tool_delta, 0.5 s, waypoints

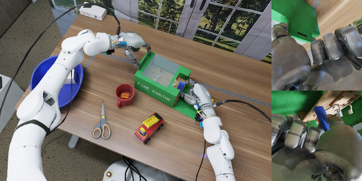R 208 964 509, -64 63 44, -56 2 -83, 8, tips -50 -153 229, -49 -168 230, -23 -142 136, -2 -144 133, 17 -151 126. L 25 879 613, 16 98 -7, 51 -2 86, 68, tips -86 126 221, -89 208 222, -45 148 126, -24 150 123, -4 157 116. Camera 1034, 0 89 46, 100 0 0

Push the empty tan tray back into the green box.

R491501510500500500492t500500500i500500500 L499499501500500500456i500500500l500500500
